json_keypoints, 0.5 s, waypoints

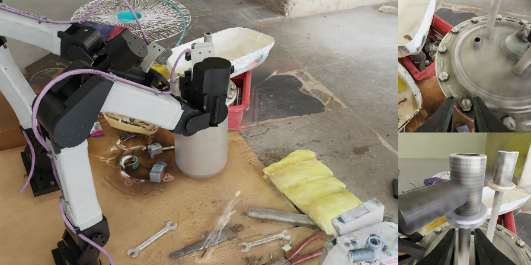R 356 31 299, 25 97 -5, 97 -25 4, 17. L 297 81 250, 83 18 -53, 20 -98 -1, 18. Camera -86 -905 859, 35 74 -58, 90 -44 0
{"right": {"points": [326.4, -85.3, 304.1, 338.6, 35.4, 297.8, 374.4, 26.2, 299.4]}, "left": {"points": [198.3, 59.5, 313.8, 301.3, 62.1, 249.4, 293.5, 99.7, 249.9]}}

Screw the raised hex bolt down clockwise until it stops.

{"right": {"points": [324.8, -82.7, 304.3, 344.1, 36.0, 298.1, 363.5, 31.2, 299.1]}, "left": {"points": [200.4, 63.7, 318.5, 301.9, 58.2, 253.9, 300.9, 78.1, 253.7]}}
